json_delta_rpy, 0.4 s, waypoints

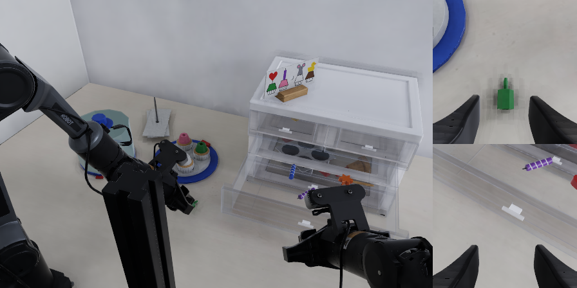R 218 -155 148, 59 38 -71, 54 -84 0, 46. L 300 146 53, 55 -27 -79, -44 -90 0, 39. Camera -199 -140 657, 72 30 -62, 38 -93 0

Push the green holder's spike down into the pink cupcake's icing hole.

{"right": {"grip": 0.47}, "left": {"position": {"x": 7.4, "y": -4.7, "z": -44.8}, "rotation": {"roll": -0.1, "pitch": -0.1, "yaw": -0.6}, "grip": 0.41}}
